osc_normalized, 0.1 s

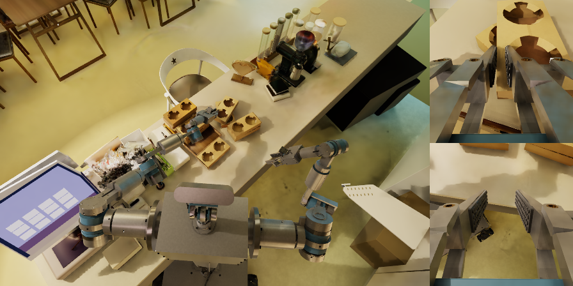R 418 -299 229, 27 42 -87, 83 -55 -1, 38. L 808 4 80, 72 -34 -60, -43 -90 0, 11. Camera -162 -34 1406, 48 2 -87, 7 -100 2

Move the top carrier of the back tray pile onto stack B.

[0.000, 0.000, 0.000, 0.000, 0.000, 0.000, 0.14, 0.000, -0.003, -0.015, 0.000, 0.000, 0.000, 0.82]
